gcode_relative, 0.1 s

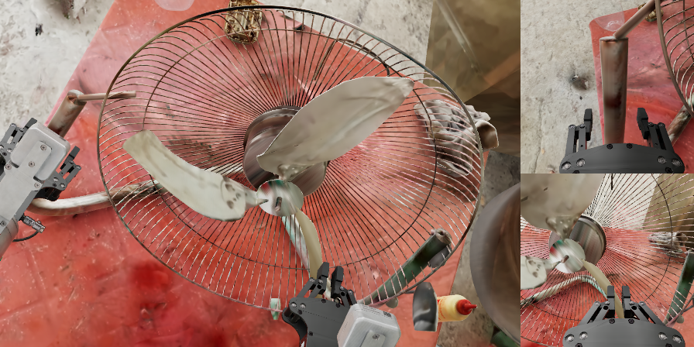R 521 -85 267, 92 -6 -39, -3 -100 8, 9. L 604 262 143, 86 -12 -50, -24 -96 -18, 53. Camera 389 162 918, 32 -20 -93, 23 -93 28

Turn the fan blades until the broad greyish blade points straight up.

T1 G91 G1 X-8.7 Y0.8 Z6.5 A-0.4 B-0.1 C0.2 S51.2
T2 G91 G1 X-9.8 Y0.7 Z6.1 A0.0 B0.0 C0.0 S54.1
